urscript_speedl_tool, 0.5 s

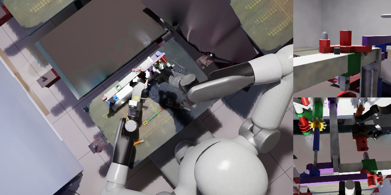R 55 1041 193, -40 84 36, -75 -8 -66, 12. L -30 1203 210, 17 -1 99, 99 -3 -17, 38. Camera 1302, 0 100 8, 100 0 0

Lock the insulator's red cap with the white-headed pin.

speedl(in_tool([0.000, 0.000, 0.000, 0.00, 0.00, 0.00]), a=5) # right
rq_move(255) # right
speedl(in_tool([0.029, -0.002, -0.002, 0.00, 0.04, -0.01]), a=5) # left
rq_move(156) # left
